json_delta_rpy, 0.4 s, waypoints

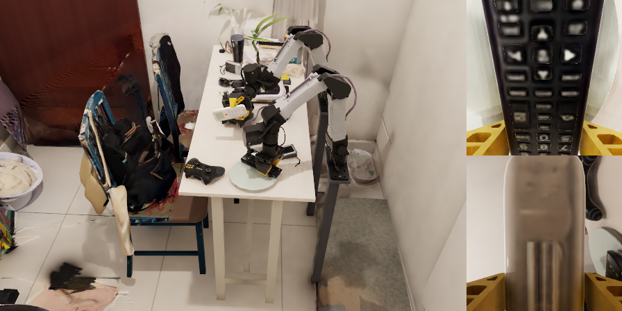R 419 109 166, 40 90 -14, -29 -2 -96, 54. L 275 320 49, -1 -1 -100, -57 -82 1, 47. Camera 316 1607 1203, 6 -76 -65, -100 -7 -1

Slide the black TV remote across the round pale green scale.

{"right": {"position": {"x": 0.1, "y": 0.1, "z": 0.2}, "grip": 0.32}, "left": {"position": {"x": -0.6, "y": 0.2, "z": 0.1}, "rotation": {"roll": 0.1, "pitch": -0.1, "yaw": 0.0}, "grip": 0.70}}
